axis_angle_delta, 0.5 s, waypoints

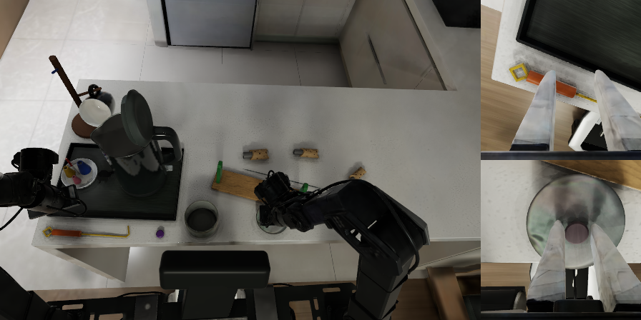R 272 -176 52, 31 1 -95, 2 -100 -1, 21. L 281 382 93, 23 12 -96, 36 -93 -3, 31. Camera -5 -3 871, 48 -9 -87, -2 -100 9

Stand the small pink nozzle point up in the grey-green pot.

right position: 0.0 0.0 0.0; rotation: -0.62 0.79 -0.03 0.1; gripper: 0.9
left position: 8.6 0.8 0.9; rotation: -0.01 -1.00 -0.06 3.1; gripper: 3.2
